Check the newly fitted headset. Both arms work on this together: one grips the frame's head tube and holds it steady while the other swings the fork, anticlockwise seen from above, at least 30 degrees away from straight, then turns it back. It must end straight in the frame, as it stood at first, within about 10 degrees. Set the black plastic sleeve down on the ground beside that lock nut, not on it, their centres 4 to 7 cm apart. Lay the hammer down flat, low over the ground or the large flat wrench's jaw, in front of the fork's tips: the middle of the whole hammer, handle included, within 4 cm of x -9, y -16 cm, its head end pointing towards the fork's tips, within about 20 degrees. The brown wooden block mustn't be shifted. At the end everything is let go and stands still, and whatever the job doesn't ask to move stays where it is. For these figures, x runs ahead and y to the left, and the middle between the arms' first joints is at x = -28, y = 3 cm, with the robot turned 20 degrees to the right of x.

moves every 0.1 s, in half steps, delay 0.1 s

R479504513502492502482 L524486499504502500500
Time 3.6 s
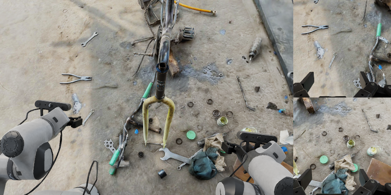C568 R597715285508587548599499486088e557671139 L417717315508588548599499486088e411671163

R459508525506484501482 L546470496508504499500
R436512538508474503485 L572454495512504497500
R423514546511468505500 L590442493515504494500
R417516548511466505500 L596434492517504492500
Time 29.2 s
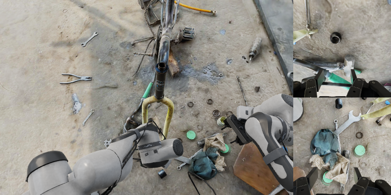C568 R601747298470594484454501589070e610654193 L490787279450587499509504401056e441648243

L462532436490504515500
L469530443492504513500
L475524459493502509500
L481512478497502504500
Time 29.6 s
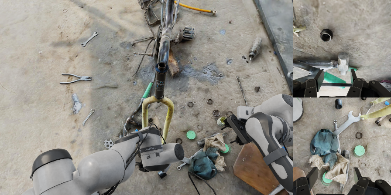C568 R601747298469594484454500589070e610655193 L487790272445583497507501400056e443649244

L489502495
L496494502
L501492506
L501492506
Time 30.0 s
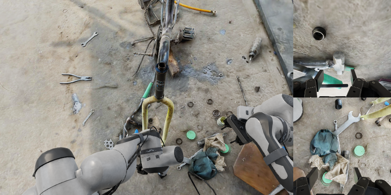C568 R601747298469594484454500589070e610655193 L485791270443582496507500400056e444650245

L501494506
L498494504
L498496502
hold
hold
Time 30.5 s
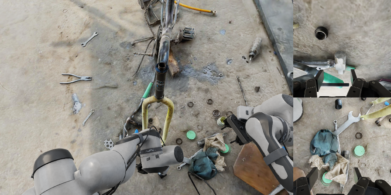C568 R601747298469594484454500589070e610655193 L485790271444583497507501400056e443649244

L498502498
hold
hold
hold
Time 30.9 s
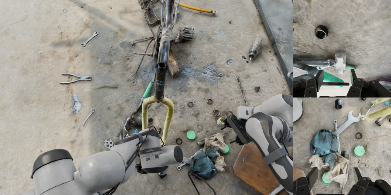C568 R601747298469594484454500589070e610655193 L485790271444582497507501400056e443649244

hold
L504502498
L504502498
L492522497
L479542496498500496500
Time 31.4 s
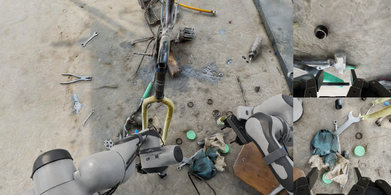C568 R601747298469594484454500589070e610655193 L485790271444583497506500400056e443649244

L467560496
L461572497
L460576499
L464576502
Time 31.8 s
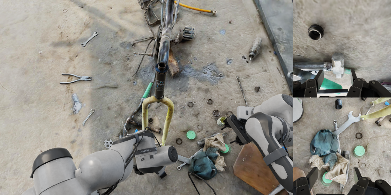C568 R601747298469594484454500589070e610655193 L480797269445584495507499400056e443650245

L474562503
L480554502
L484546504
L487542506506500503500
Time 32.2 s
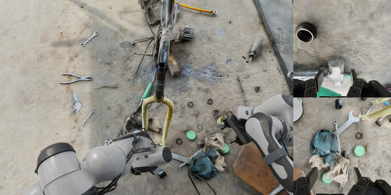C568 R601747298469594484454500589070e610655193 L476804269445584494506497400056e445651249

L489538505506500503500
L491536505
L493534505
L493532505
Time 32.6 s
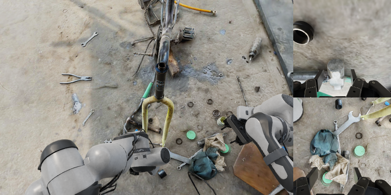C568 R601747298469594484454500589070e610655193 L474808269445583494506497400056e446653252

L495528505
L495524505
L495524505
L497520506506500501495
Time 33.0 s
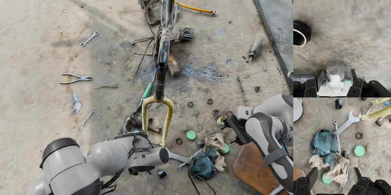C568 R601747298469594484454500589070e610655193 L472810269445583494507497400056e447654253

L499518506506500501495
L501516506504500502460
L501514506504502502460
L503514506504502502460
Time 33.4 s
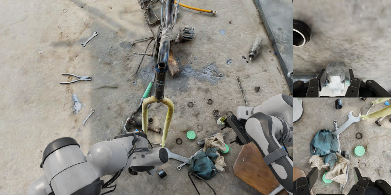C568 R601747298469594484454500589070e610655193 L472811269445583494507497400043e447654254

L502514502504500502461
L502512500502500502464
L502512500502500502464
L502512500502500500464
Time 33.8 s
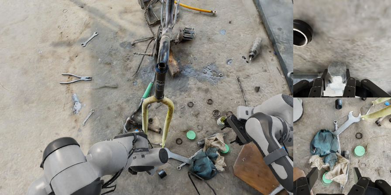C568 R601747298469594484454500589070e610655193 L472811269445583495506498400036e447654254

L502512500
L502512500
L502512500
L502512500
L502512500
L502512500
L502512500
L503512490
L504512479
L505512455
L506510431
L507510407
L508510386
L500500500500500500490
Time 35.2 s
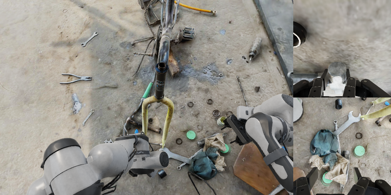C568 R601747298469594484454500589070e610655193 L472811267445583497505500400036e448654253

L500500500
L498500518
L498500518
L501496522498492500490
L505492526496486500490
L510488529494480499490
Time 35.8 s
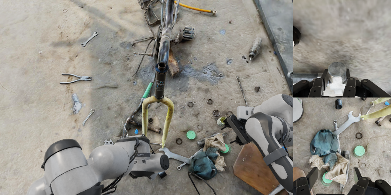C568 R601747298469594484454500589070e610655193 L473811265445583498505500400036e448654252

L516486528492474499490
L521484522490474499490
L524484513490476501490
L522486499492484503490
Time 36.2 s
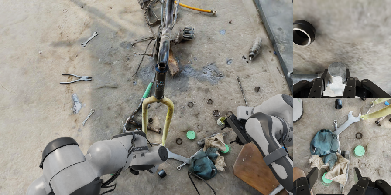C568 R601747298469594484454500589070e610655193 L474811269447584490517499401036e447654254

L518486486493492505490
L512486482493496505490
L513486474495496505490
L514486468495496505490
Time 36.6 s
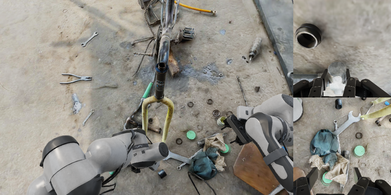C568 R601747298469594484454500589070e610655193 L475811269448584487521498402036e447654255

L516486462495498505490
L515486458495498505490
L515486456495498505490
L513486454497498504490
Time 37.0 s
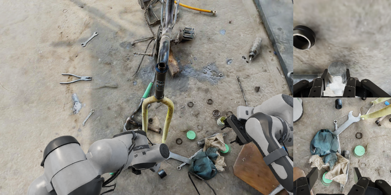C568 R601747298469594484454500589070e610655193 L476811267448584486521497402036e447655255

L511486454497496504490
L509486455498496504490
L507484457498496504490
L507484457
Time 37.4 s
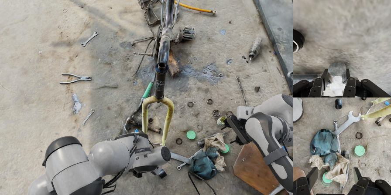C568 R601747298469594484454500589070e610655193 L478811263448584486520496402036e448655254

L507484455
L507486455
L507486455
L507486457
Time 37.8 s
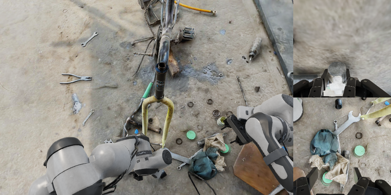C568 R601747298469594484454500589070e610655193 L478811259448584486520496402036e449655253

L507486457
L507486455
L509486455
L509486455
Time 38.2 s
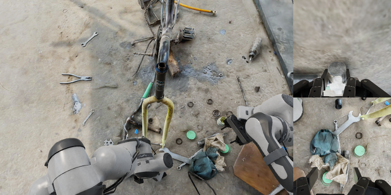C568 R601747298469594484454500589070e610655193 L479811255447584486520496402036e449654252

L509486455
L507486455
L507486455
L507486455
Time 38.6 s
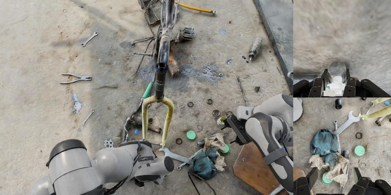C568 R601747298469594484454500589070e610655193 L480811251447584485520496402036e450654252

L507486455
L507486455
L509486455
L509486457
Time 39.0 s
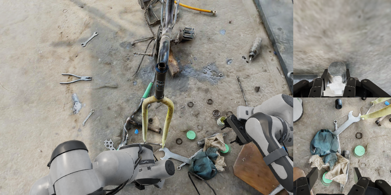C568 R601747298469594484454500589070e610655193 L481811247447584485520496402036e451654251

L507486459
L507486461
L506486465
L506486465
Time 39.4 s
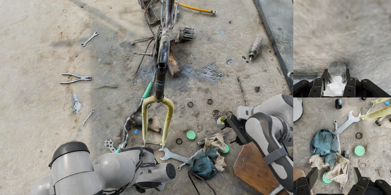C568 R601747298469594484454500589070e610655193 L482811244447584485520496402036e451654250

L506486465
L506486465
L504486469
L503486475
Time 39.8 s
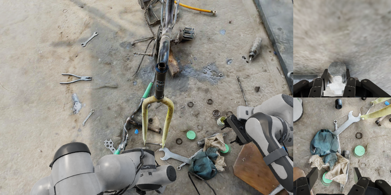C568 R601747298469594484454500589070e610655193 L482811241448584485520496402036e452654249

L502486480
L502486482
L500486486
L499486494
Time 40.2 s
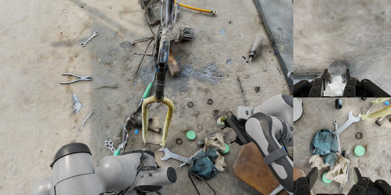C568 R601747298469594484454500589070e610655193 L483811239448584484522495403036e452654249

L498488500
L497488506
L497490508
L499490508
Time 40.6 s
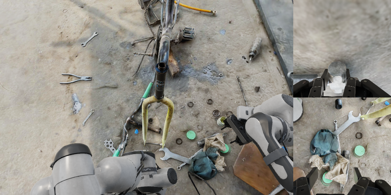C568 R601747298469594484454500589070e610655193 L483810238447583484522495403036e452654248

L501494506
L500496504
hold
hold
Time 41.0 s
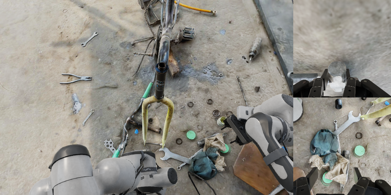C568 R601747298469594484454500589070e610655193 L483809239447583485522496403036e451653247

hold
hold
hold
hold
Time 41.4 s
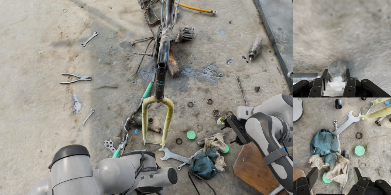C568 R601747298469594484454500589070e610655193 L483809239447583485522496403036e451653247

L500506500502504502490
L500512500507506505490
L500516500506506503490
L502520504506504503490
L503522510
L501522512
